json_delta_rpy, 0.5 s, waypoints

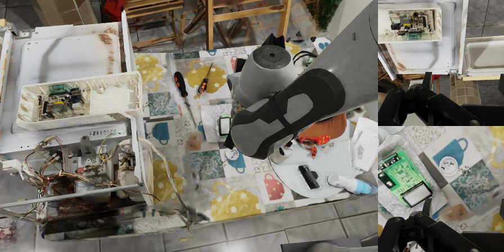R 386 -189 186, 0 0 -100, -82 58 0, 89. L 352 402 582, 49 -2 -87, 0 100 -2, 89. Camera 65 10 904, 45 -8 -89, -9 -100 4

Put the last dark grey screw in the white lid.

{"done": true}
